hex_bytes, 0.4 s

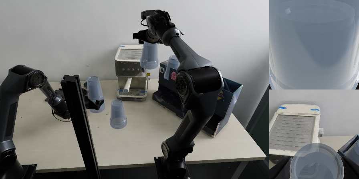R 73 248 762, -2 55 84, 100 0 2, 64. L -228 591 768, 45 31 83, 88 0 -48, 91. Camera 664, 0 56 83, 100 0 0

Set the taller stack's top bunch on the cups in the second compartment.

825D7B8A946384FA3BC438008008008008008007D9
